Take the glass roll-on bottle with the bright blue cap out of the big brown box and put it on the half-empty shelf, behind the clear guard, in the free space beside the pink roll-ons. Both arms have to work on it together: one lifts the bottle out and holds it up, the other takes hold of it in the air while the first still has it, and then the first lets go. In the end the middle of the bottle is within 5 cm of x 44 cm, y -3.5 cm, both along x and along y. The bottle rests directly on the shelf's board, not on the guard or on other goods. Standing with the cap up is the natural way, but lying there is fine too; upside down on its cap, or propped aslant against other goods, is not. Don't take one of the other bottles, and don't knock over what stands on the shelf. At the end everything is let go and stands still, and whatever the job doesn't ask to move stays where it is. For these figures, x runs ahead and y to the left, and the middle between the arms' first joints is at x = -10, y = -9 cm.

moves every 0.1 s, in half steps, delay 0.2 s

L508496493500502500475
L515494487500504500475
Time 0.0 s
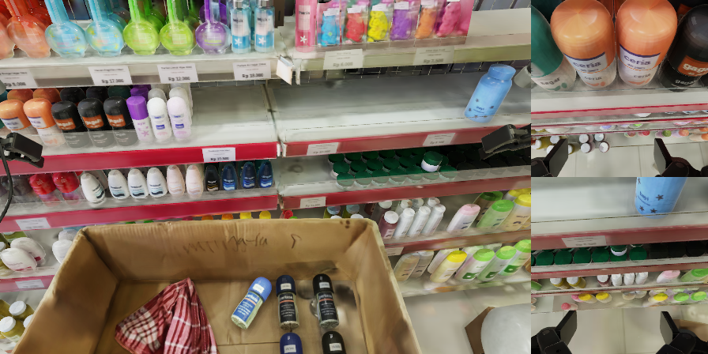C543 R617601375499588547600499504089e603558225 L379601367497588547600500506090e366556217

L538484464498510500475
L560474444496516502490
L590454416496524502500
L609438395496528500500
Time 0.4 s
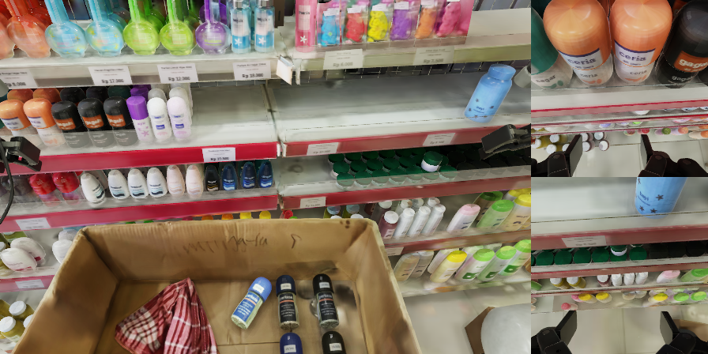C543 R617601375499588547600499504089e603558225 L382602365498590544600501503065e364557216

L626434380498532500500
L632436376498532500500
L642450381498532500500
L647460389496530500500
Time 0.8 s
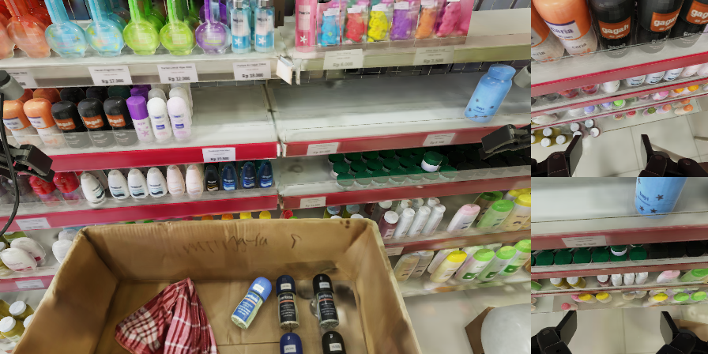C543 R617601375499588547600499504089e603558225 L398596352503591541599501489065e358560214

L655476402496526500500
L660488412494524500500
L665500426492522501500
L672510437490522501500
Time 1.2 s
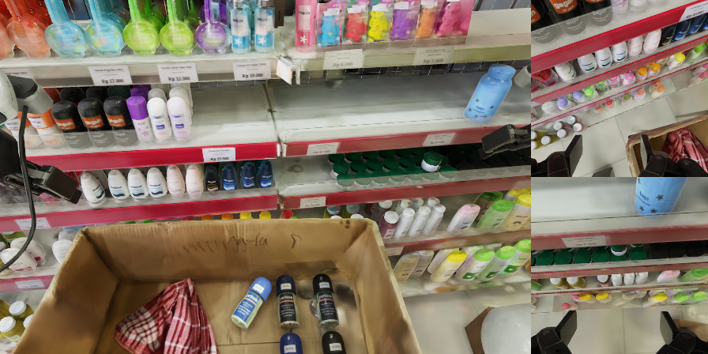C543 R617601375499588547600499504089e603558225 L423591335510591539596501471065e352562213

L680518447488520501500
L685522454488520501500
L683536456488520501500
L679548457488520499500
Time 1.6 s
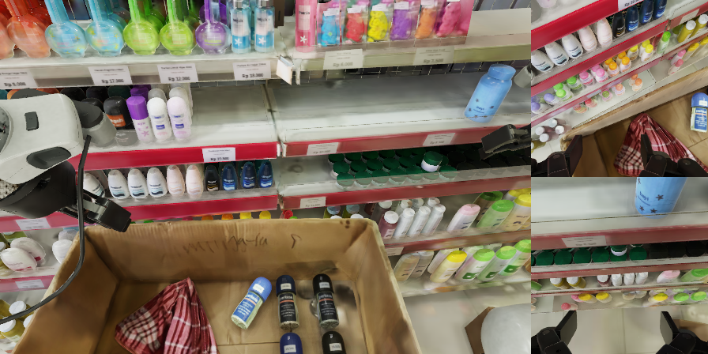C543 R617601375499588547600499504089e603558225 L446593325513592536592503461065e354557218

L663570464488516499500
L646588469488514497500
L620602480490510497500
L601610488490506497500
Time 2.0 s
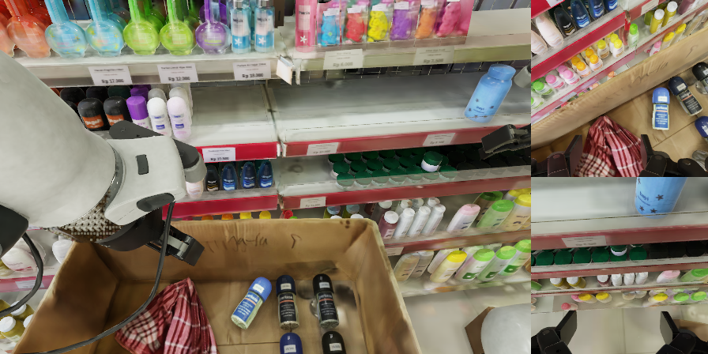C543 R617601375499588547600499504089e603558225 L470604319515593532588503452065e362547227

L578606495492502497500
L564600498494500498500
L548584499494500496500
L538570498
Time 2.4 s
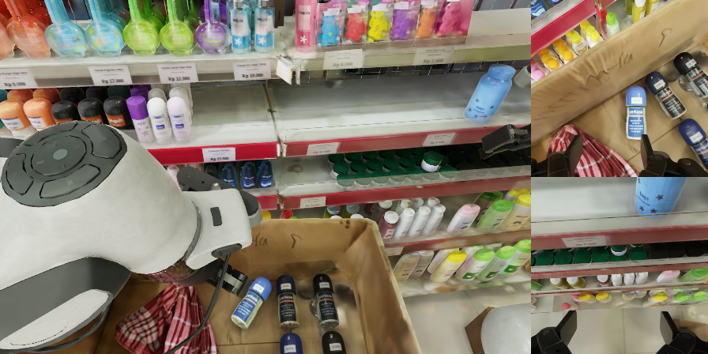C543 R617601375499588547600499504089e603558225 L481619317515594530586502448065e369542234

L528550500
L520534501
L514518501
L510508503
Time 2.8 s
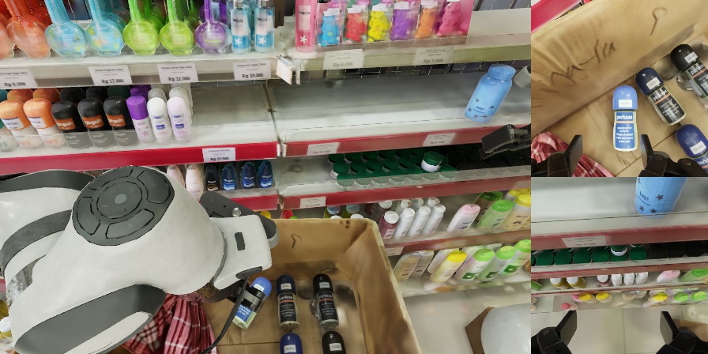C543 R617601375499588547600499504089e603558225 L486629317516595528585501448065e375539238

L508504501
L508504501
L506504500
L506504500
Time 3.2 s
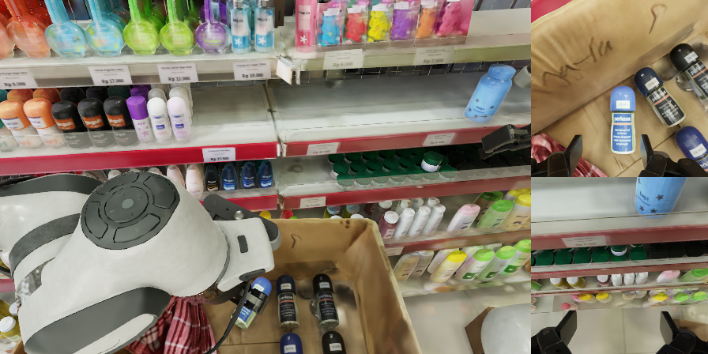C543 R617601375499588547600499504089e603558225 L487630317516595528585501448065e376539239

L506504500
L506504500
L506504500
L506504500
L504502500
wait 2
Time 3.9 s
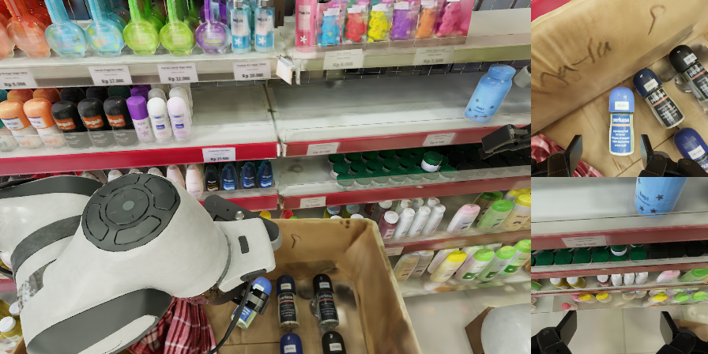C543 R617601375499588547600499504089e603558225 L487631317517595528586500448065e376539239

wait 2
L504508500
L506518498500502502500
L512540497
L516560497496502504500
L514572499
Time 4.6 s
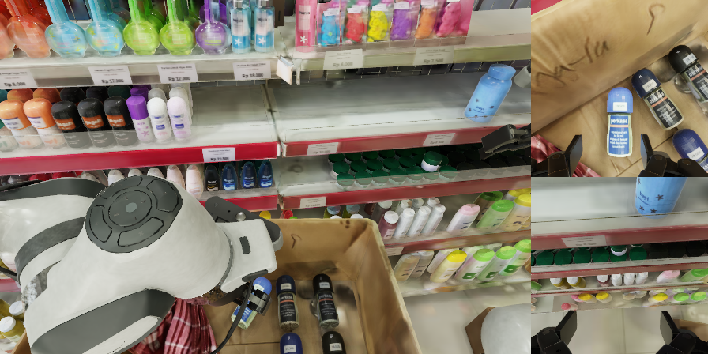C543 R617601375499588547600499504089e603558225 L488632317517595528586500448065e377539240

L510576503
L504566504
L500556504
L498538504
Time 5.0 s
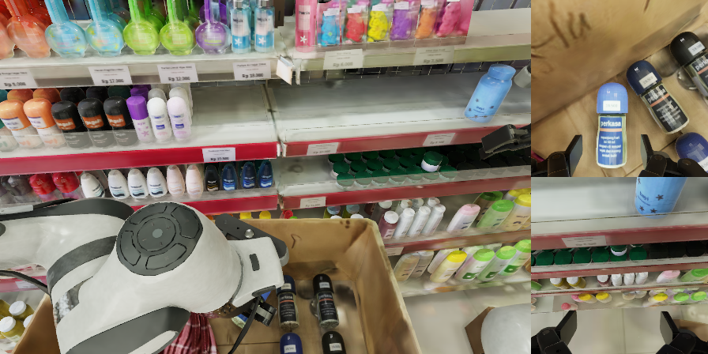C543 R617601375499588547600499504089e603558225 L490642316517595526586499448065e382538244

L498526504
L498512506504502502500
L496506506506502502500
L496502506506502502500
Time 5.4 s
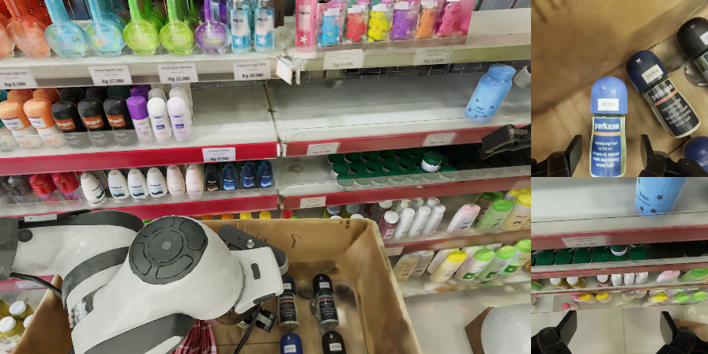C543 R617601375499588547600499504089e603558225 L491648316517596524586497449065e384537247

L496502506506502504500
L494502506506504504500
L494502506506504504500
L494500508506502504500
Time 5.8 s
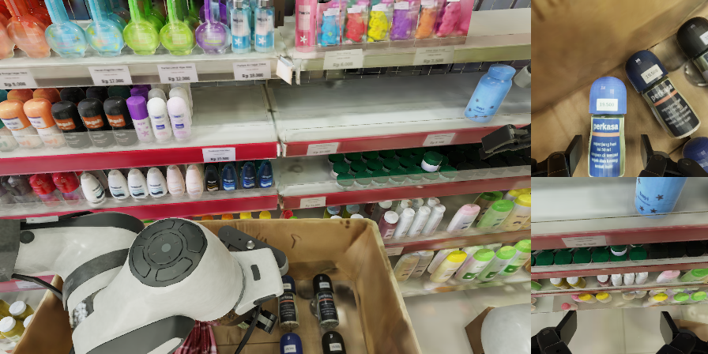C543 R617601375499588547600499504089e603558225 L491649315518595524586497449065e385537248

L494500508506502504500
L494500508506502504500
L494500508506504504500
L494500508506504504500
L496502506
L496502506
L496502506
L496502506502500502460
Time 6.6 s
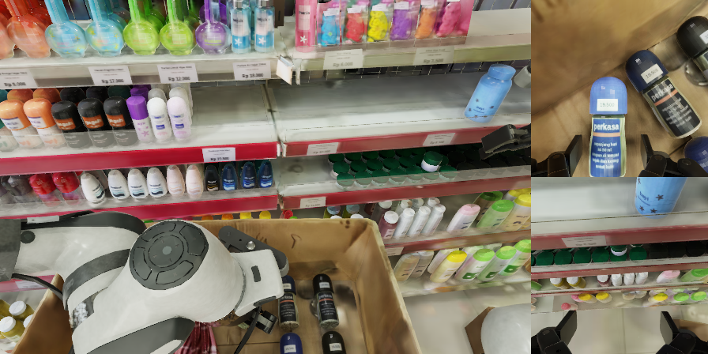C543 R617601375499588547600499504089e603558225 L491649316517595525585498448065e385537248

L496502506502500502460
L498500504502500502460
L498500504502502502460
L498500502502502502463
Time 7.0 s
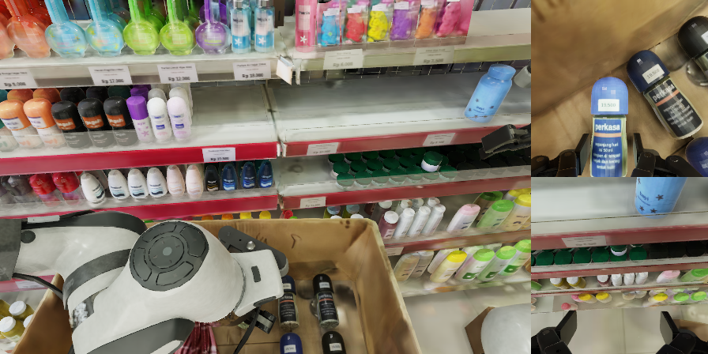C543 R617601375499588547600499504089e603558225 L490649316517595526585499448038e385537248

L498500502502502502463
L498500502502502502463
hold
hold
